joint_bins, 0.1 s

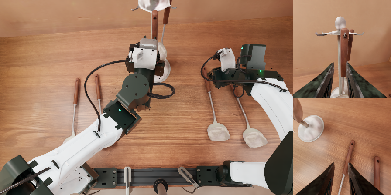R joints -5 91 57 -28 -20 -18, 375 -229 111, 49 31 -81, 33 -93 -16, 29. L joints -44 82 48 38 -33 1, 374 13 339, 98 -17 7, -17 -99 -2, 26. Camera 50 10 786, 33 3 -94, -2 -100 -4

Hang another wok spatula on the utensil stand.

129 131 131 124 131 129 83 129 123 124 123 129 125 70
